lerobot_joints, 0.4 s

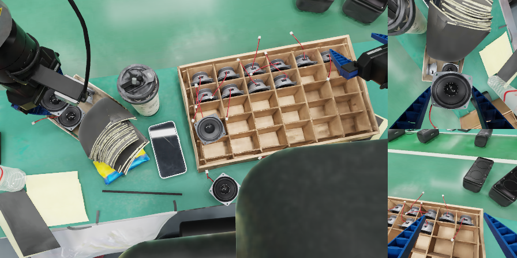R joints -2 -28 -23 -125 132 -73 75, 431 -312 226, 75 23 -62, 29 -96 -1, 101. L joints -65 79 -56 -91 -84 -88 -3, 371 344 225, -9 -6 -99, -90 43 5, 66. Camera 122 70 873, 23 -2 -97, -9 -100 0
{"right_j1.pos": -1.7, "right_j2.pos": -28.3, "right_j3.pos": -23.2, "right_j4.pos": -125.3, "right_j5.pos": 131.6, "right_j6.pos": -73.4, "right_j7.pos": 74.7, "right_grip.pos": 100, "left_j1.pos": -65.2, "left_j2.pos": 78.9, "left_j3.pos": -56.5, "left_j4.pos": -91.4, "left_j5.pos": -83.9, "left_j6.pos": -87.8, "left_j7.pos": -2.6, "left_grip.pos": 65}

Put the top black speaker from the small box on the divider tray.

{"right_j1.pos": -1.7, "right_j2.pos": -28.3, "right_j3.pos": -23.2, "right_j4.pos": -125.3, "right_j5.pos": 131.6, "right_j6.pos": -73.4, "right_j7.pos": 74.7, "right_grip.pos": 100, "left_j1.pos": -70.1, "left_j2.pos": 80.9, "left_j3.pos": -61.4, "left_j4.pos": -117.3, "left_j5.pos": -81.6, "left_j6.pos": -82.3, "left_j7.pos": -23.4, "left_grip.pos": 50}
